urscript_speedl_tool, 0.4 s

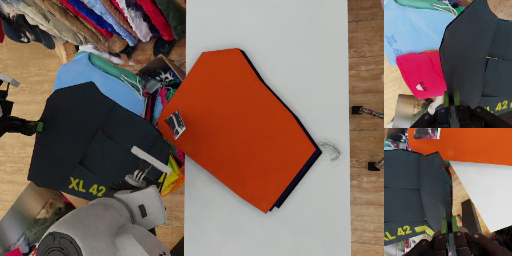R -277 621 -122, -12 99 5, 90 13 -42, 9. L -599 621 38, 0 100 0, 96 0 -27, 9. Camera 1055, -26 96 4, 97 26 0

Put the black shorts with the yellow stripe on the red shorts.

speedl(in_tool([-0.102, -0.169, 0.082, 0.10, -0.04, -0.27]), a=5) # right
rq_move(255) # right
speedl(in_tool([-0.146, -0.212, 0.055, -0.01, 0.01, -0.26]), a=5) # left
rq_move(254) # left
